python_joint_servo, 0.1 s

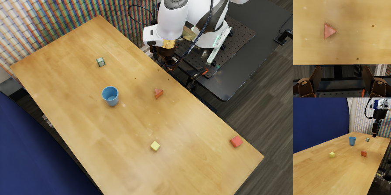R joints 1 -17 6 -161 -3 143 6, 362 31 182, -2 -8 -100, 5 -100 8, 69. Camera 763 373 892, -30 -34 -89, -74 67 0
arm.servo_j([0.012, -0.295, 0.113, -2.803, -0.054, 2.498, 0.110])
arm.gripper.move(0.069)

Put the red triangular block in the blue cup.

arm.servo_j([0.014, 0.048, 0.123, -2.697, -0.016, 2.758, 0.176])
arm.gripper.move(0.068)
